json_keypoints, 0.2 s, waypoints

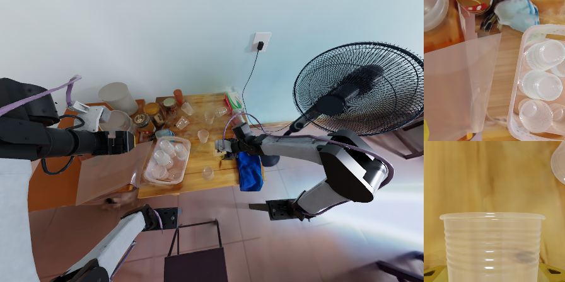R 297 -17 32, 16 62 -77, 98 -3 18, 53. L 238 363 288, 46 -1 -89, -1 -100 1, 94. Camera 46 73 638, 46 -6 -89, -6 -100 3
{"right": {"points": [277.7, -91.0, 124.8, 261.1, -15.9, 25.8, 332.8, -17.8, 39.2]}, "left": {"points": [183.2, 364.3, 394.3, 238.1, 306.1, 288.3, 238.8, 419.7, 287.1]}}

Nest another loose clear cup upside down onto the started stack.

{"right": {"points": [277.6, -92.3, 137.2, 265.3, -17.8, 38.0, 331.4, -20.6, 50.6]}, "left": {"points": [183.5, 364.4, 394.2, 238.3, 305.9, 288.2, 239.1, 419.8, 287.0]}}
